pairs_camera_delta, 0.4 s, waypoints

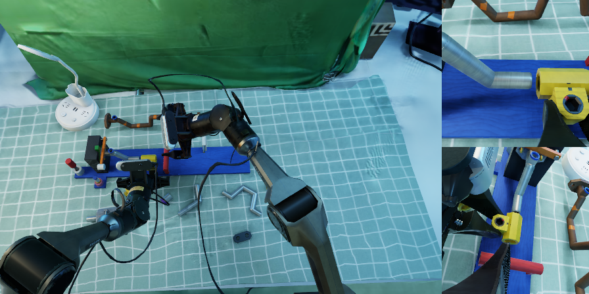R -157 -31 851, -77 18 61, -15 -98 11, 97. L -218 64 917, -4 -46 89, 100 -3 3, 24. Camera 902, 2 -43 -90

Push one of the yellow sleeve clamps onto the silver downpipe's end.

R: position x=+0 y=+0 z=+0 rotation rx=-0.1 ry=+0.0 rz=-0.1 grip=+1 | L: position x=-5 y=-3 z=-1 rotation rx=+1.0 ry=-0.6 rz=+0.0 grip=-13
